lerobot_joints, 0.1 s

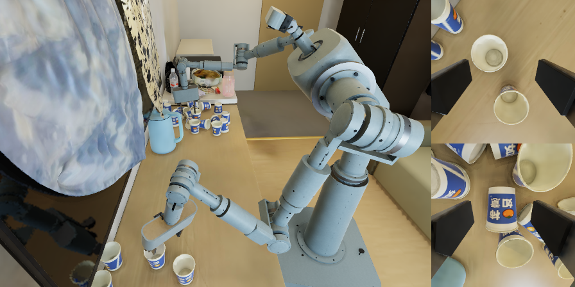R joints 17 59 43 -47 48 95 76, 641 -499 105, -5 -11 -99, -93 -35 8, 72. L joints -150 -89 84 -118 -15 117 37, 486 444 139, 28 -21 -94, -64 -77 -1, 83. Camera 265 859 813, 12 -82 -57, -99 -14 0
{"right_j1.pos": 17.4, "right_j2.pos": 59.1, "right_j3.pos": 43.1, "right_j4.pos": -47.0, "right_j5.pos": 48.3, "right_j6.pos": 95.0, "right_j7.pos": 75.5, "right_grip.pos": 82, "left_j1.pos": -150.5, "left_j2.pos": -89.0, "left_j3.pos": 84.2, "left_j4.pos": -118.1, "left_j5.pos": -15.4, "left_j6.pos": 116.6, "left_j7.pos": 36.9, "left_grip.pos": 94}

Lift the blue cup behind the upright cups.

{"right_j1.pos": 16.9, "right_j2.pos": 59.3, "right_j3.pos": 43.1, "right_j4.pos": -46.3, "right_j5.pos": 48.2, "right_j6.pos": 94.2, "right_j7.pos": 75.6, "right_grip.pos": 82, "left_j1.pos": -150.5, "left_j2.pos": -89.0, "left_j3.pos": 84.2, "left_j4.pos": -118.1, "left_j5.pos": -15.4, "left_j6.pos": 116.6, "left_j7.pos": 36.9, "left_grip.pos": 94}
